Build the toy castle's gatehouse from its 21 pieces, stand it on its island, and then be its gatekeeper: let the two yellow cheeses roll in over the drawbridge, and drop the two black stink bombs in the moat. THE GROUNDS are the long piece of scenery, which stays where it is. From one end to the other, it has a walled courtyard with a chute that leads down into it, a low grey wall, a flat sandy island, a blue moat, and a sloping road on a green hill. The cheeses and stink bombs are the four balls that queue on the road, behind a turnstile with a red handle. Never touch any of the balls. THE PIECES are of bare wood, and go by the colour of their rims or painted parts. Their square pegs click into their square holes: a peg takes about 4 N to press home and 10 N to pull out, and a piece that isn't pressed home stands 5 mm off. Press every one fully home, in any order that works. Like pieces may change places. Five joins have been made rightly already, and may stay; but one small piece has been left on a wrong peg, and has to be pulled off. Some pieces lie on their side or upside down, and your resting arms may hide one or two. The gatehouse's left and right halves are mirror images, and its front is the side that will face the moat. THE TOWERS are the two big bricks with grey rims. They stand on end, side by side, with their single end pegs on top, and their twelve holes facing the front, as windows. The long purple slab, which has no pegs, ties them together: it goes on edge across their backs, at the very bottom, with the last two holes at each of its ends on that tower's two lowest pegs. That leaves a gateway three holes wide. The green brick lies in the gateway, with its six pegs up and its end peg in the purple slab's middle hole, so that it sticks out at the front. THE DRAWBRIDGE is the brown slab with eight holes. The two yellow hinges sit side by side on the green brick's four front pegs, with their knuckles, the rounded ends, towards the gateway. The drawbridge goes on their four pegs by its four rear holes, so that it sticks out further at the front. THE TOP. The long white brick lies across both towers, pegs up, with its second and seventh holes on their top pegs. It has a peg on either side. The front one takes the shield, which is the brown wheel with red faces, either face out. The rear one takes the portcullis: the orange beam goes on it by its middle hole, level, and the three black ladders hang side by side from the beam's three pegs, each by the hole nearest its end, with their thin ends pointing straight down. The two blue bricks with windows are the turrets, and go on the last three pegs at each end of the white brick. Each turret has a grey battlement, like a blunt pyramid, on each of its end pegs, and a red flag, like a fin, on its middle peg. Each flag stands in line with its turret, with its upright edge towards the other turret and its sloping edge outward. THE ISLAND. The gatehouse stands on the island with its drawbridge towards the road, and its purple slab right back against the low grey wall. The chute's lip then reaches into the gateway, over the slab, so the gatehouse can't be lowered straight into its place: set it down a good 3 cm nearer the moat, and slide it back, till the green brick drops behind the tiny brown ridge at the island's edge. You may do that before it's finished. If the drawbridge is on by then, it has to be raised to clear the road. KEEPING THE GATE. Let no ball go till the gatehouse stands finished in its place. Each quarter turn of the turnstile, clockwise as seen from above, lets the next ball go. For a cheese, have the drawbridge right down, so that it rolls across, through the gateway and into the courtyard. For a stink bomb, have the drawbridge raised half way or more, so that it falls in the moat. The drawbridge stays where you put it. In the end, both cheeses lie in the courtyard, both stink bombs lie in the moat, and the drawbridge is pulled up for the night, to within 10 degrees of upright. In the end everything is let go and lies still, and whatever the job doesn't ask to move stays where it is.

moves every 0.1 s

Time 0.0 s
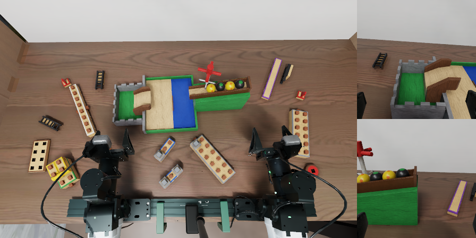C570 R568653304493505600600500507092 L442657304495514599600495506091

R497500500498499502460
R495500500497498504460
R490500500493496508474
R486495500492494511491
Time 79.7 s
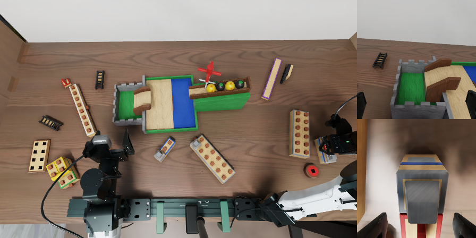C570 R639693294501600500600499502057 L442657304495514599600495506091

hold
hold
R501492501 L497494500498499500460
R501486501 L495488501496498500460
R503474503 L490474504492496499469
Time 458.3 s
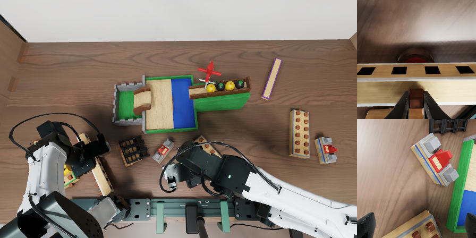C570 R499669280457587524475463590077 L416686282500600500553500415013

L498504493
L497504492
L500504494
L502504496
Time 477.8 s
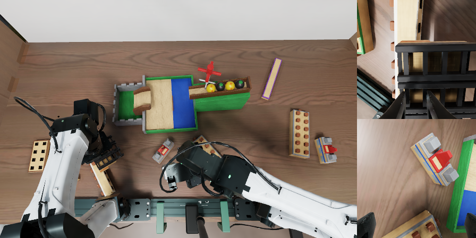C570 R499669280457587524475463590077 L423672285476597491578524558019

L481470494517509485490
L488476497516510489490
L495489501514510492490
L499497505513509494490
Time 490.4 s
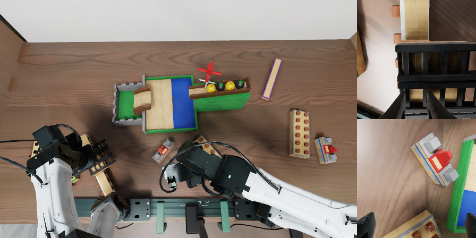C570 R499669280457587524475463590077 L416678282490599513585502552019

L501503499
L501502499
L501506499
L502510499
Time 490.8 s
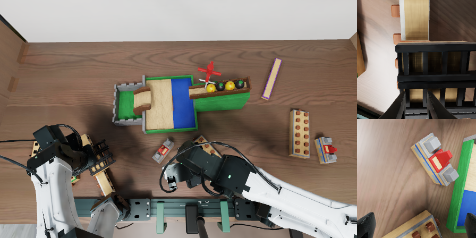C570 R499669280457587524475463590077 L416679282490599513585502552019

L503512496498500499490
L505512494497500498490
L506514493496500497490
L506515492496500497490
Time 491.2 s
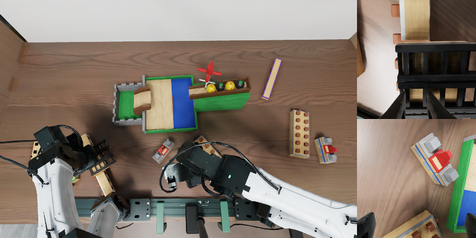C570 R499669280457587524475463590077 L416679282490599514585502552019

L506515492496500497490
L506515492496500497490
L506514492496500497490
L506514492496500497490
L504509495497500498490
L503505497499500499490
L501501498
L500498500500500500490
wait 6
L501499500
L501497500
L501497500500500500514
L501497500500500500510
L501497500500500500506
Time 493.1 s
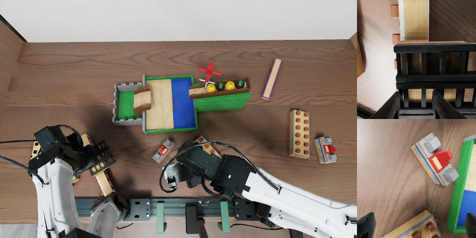C570 R499669280457587524475463590077 L417679282490598514586502552029

L500497500
L500497500
L500497500
L500497500
L500497500
L500497500
L500497501
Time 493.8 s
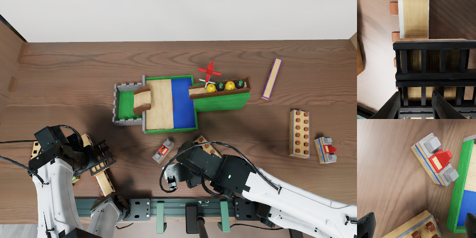C570 R499669280457587524475463590077 L417680281490599513586501552029

L499497502
L499497502
L499497502
L499497502
L499497502
L499497502
L499497501
L498497502
L498497502
L498497502
L498497501
L498497501
L498497502
L498497502
L498497502
L498497502
L498497502
L498497501
L499498501
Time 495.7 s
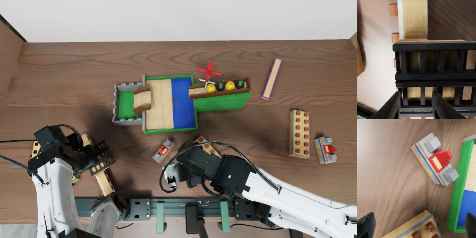C570 R499669280457587524475463590077 L417679282490599513586502551029

hold
hold
R499492504500500500480 L500493499
R499484507500501499480 L501486498
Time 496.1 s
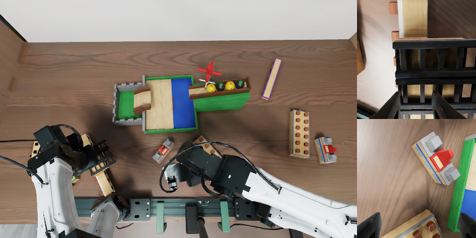C570 R500669280459588524475464590063 L417678281491599512586501551029

R496472517500504501490 L500481499
R493463527501508503500 L499479500
R494470524501507503500 L499484501
R495473526500508502500 L499491501
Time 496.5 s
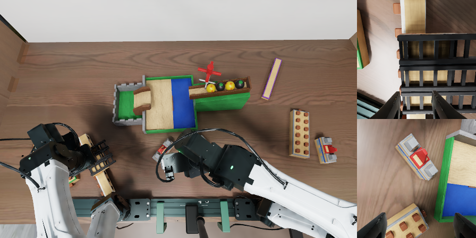C570 R499660286459587527481463591058 L417673281490599513586501551029

R498474531500511502500 L499497501
R498470537500513503500
R498477526500510503500
R499479528500511504500
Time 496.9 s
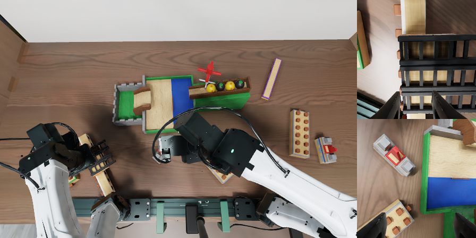C570 R499653295461587531491463593058 L417672281490599513586501551029

R502480532499512503500
R504476540499515504500
R502481529500511504500
R503483529500511504500
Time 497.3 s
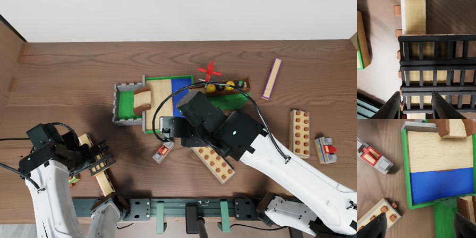C570 R500647305463586535503463593058 L417672281490599514586502551029

R506483533499513503500
R508480542499516504500
R506485530500512504500
R507487530500512504500
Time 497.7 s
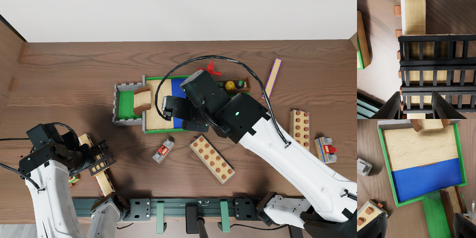C570 R503642315465585540516464592058 L417672281490599514586502551029

R510486533500513504500
R514484542500516505500
R510489530500512504500
R512490530500512504500
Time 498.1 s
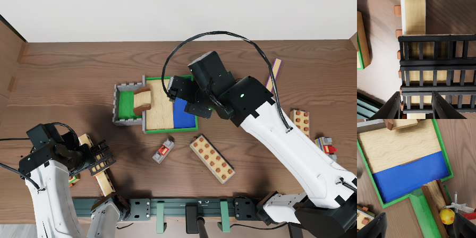C570 R506639326468584544529464589058 L417672281490599514586502551029

R514490533499513504500
R519489541500516504500
R513492529500512504500
R515494528500512504500
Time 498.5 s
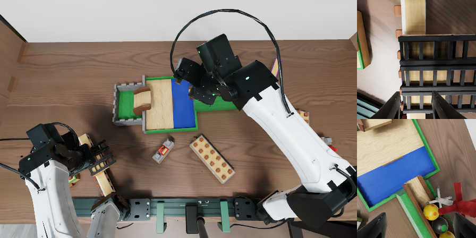C570 R511637336471583548541465584058 L417672281490599514586502552029

R518493532500513504500
R524492539500516505500
R518495528500512504500
R518497527500512504500
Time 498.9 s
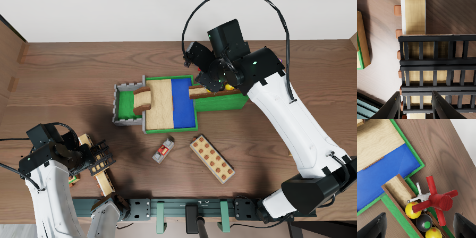C570 R518635346475582552553467578058 L417672281490599514586502552029

R521496530500513504500
R527496537500515505500
R521498527500512504500
R521500525500512504500
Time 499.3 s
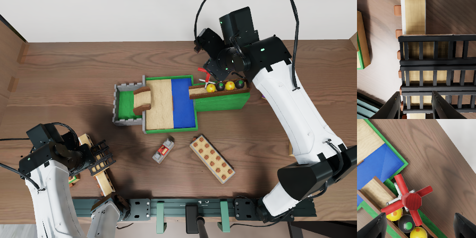C570 R525635355479581555564468570058 L417672281490599514586502552029

R524499528501513504500
R530499534501515505500
R525500527501512504500
R524501526502512504500
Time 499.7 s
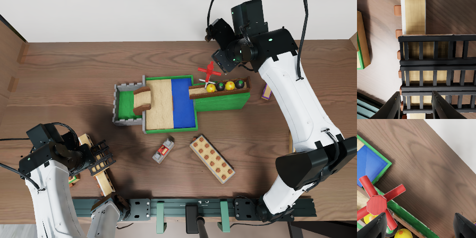C570 R533636363484580557573471562058 L417672281490599514586502552029

R526500528502512504500
R532500533503515504500
R527501525502512503500
R527503524502512504500
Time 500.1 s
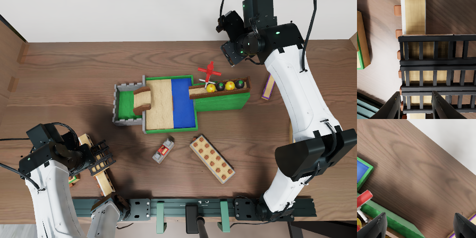C570 R542637370488579560580472552058 L417672281490599514586502552029

R530502526503513504500
R536504530503515505500
R529504523502512504500
R529506521502512504500
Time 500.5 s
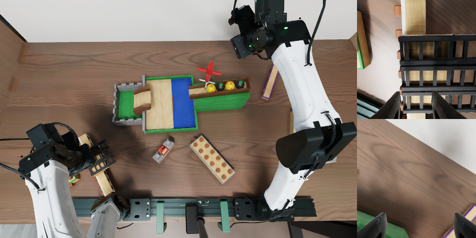C570 R551639377493578562587475542058 L417672281490599514586502552029

R531505523503513504500
R537506526503515504500
R530506520502512503500
R531509519502512503500
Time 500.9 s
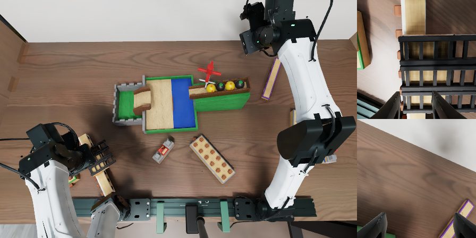C570 R561641382498577564592477531058 L417672281490599514586502552029

R533509520503513504500
R540511523503515504500
R533510518502512503500
R532511516502512503500
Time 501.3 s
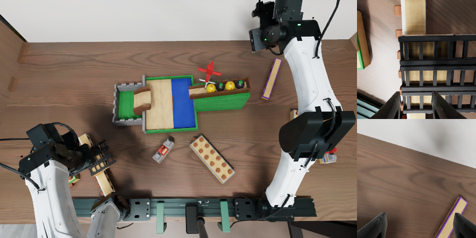C570 R571645387503576565596480520058 L417672281490599514586502552029

R533511517503513504500
R539514519504514504500
R533512515502512503500
R533516512502512503500
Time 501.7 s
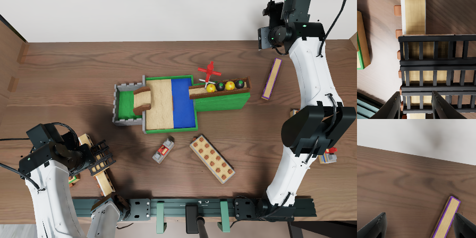C570 R580649392508574566598482508058 L417672281490599514586502552029

R533517513503513503500
R537522513503514504500
R532526507499512504500
R533534505498513504500
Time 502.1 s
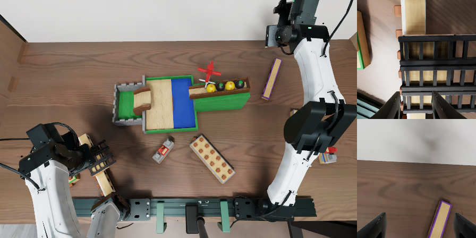C570 R590652396513571569599485497058 L417672281490599514586502552029

R532536506499513504500
R536540505499515505500
R529537501497512504500
R528542499497512504500
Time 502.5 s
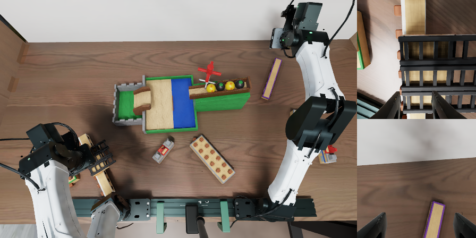C570 R598659398518570569598489485058 L417672281490599514586502552029

R527544500499513504500
R530549499499514505500
R525544496497512504500
R522547492497512504500
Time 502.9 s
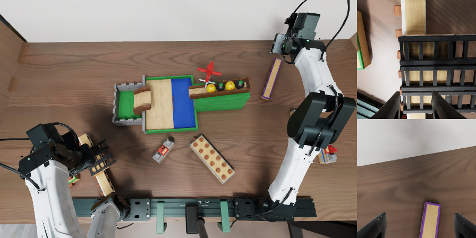C570 R605668399523570568597493475058 L417672281490599514586502552029

R518546492499512504500
R517548490499512505500
R516541490498510504500
R513538489497509503500
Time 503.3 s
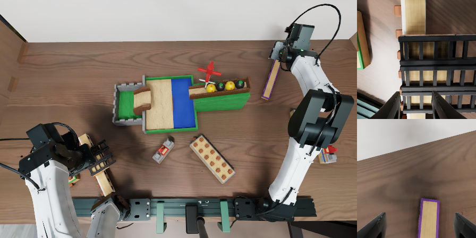C570 R608678397526569568594497467058 L417672281490599514586502552029

R510534490498508503500
R508533490498507502500
R507532490497506502500
R507529490497506502500
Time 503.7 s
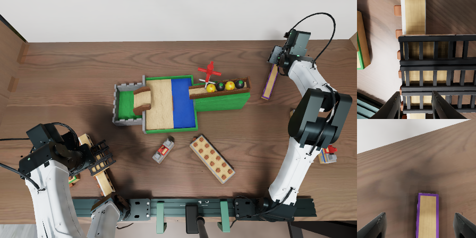C570 R609683396527569567593499463058 L417672281490599514586502552029

R506525491497505502500
R507524493497505501500
R507524496498504501500
R508525497498504501500
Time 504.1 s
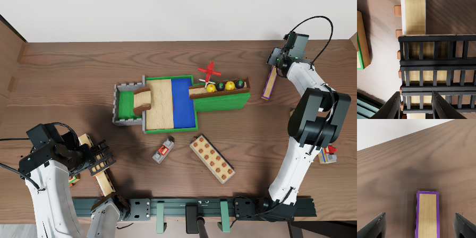C570 R609685396528569567592500462058 L417672281490599514586502552029

R507526496497504501500
R507523495496503501500
R507518495497503500500
R507513496498503500500
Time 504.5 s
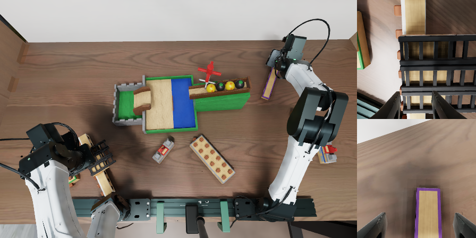C570 R609688396528570566592500461058 L417672281490599514586502552029

R507512496498503500500
R507512496498503500500
R507512496498503500500
R507512496498503500500
R507512496498503500500
R506511496
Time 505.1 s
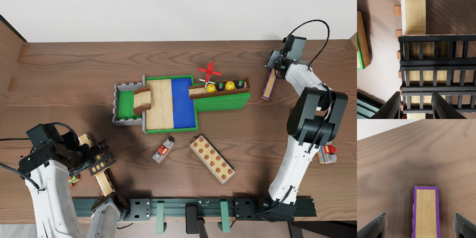C570 R610690395529570565592500460058 L417672281490599514586502552029

R504508497
R502504498
R501503499
R500503499
R500503499
R500503499
R500503499
R500503499
R500503499
R500503499
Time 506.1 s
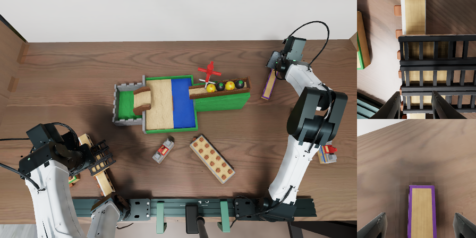C570 R611691395530571564591499459058 L417672281490599514586502552029

R500502499
hold
hold
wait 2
R503507506
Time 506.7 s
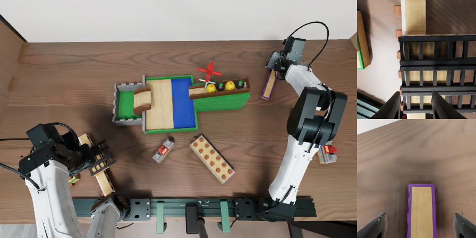C570 R611692394530571564591499459058 L417672281490599514586502552029

R506512511
R506511513
R507501516
R506491518504499499500
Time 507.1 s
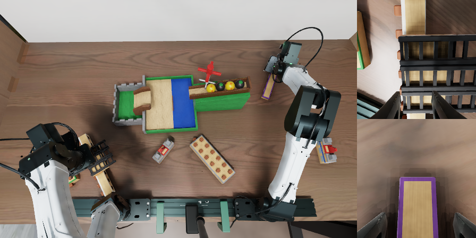C570 R612700396530573561591499458058 L417672281490599514586502552029

R505488519505499499500
R503491516504499499500
R502494514503499499500
R502492512
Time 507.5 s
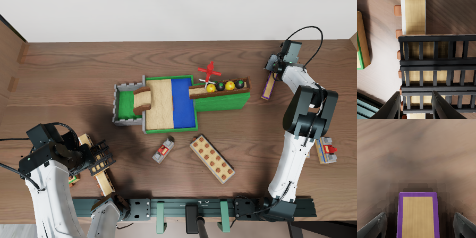C570 R613701398530572562591499458058 L417672281490599514586502552029

R502491512
R503493512
R503494512
R502494509
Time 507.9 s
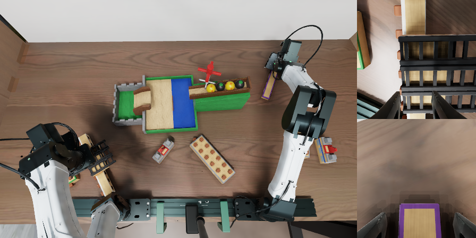C570 R614701401530571564590499457058 L417672281490599514586502552029

R501495506
R500495505
R500494505
R500494505
R500495505
R500494505
R500494505
R500495505
R500494505
R500495505
R500494505
R500495505
R500494505
R500494505
R500495505
R500494505
R500494505
R500495505
R500495505
R500495505
R500494505
R500494505
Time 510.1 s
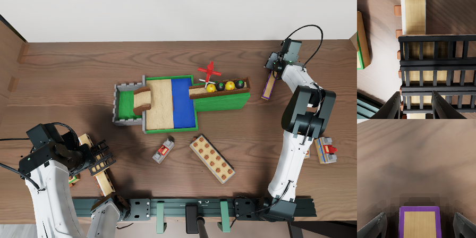C570 R614701401530571564590499457058 L417672281490599514586502552029

R500494504
R500495504
R500495504
R500495504
R500495504
R500495504
R500495504
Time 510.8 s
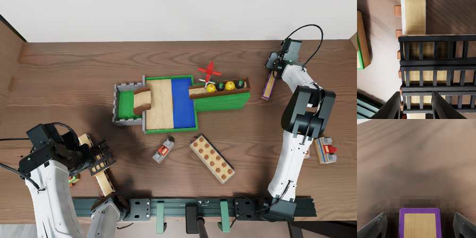C570 R614701401530571564590499457058 L417672281490599514586502552029

R500495503
R499495503
R498491505
R497487508
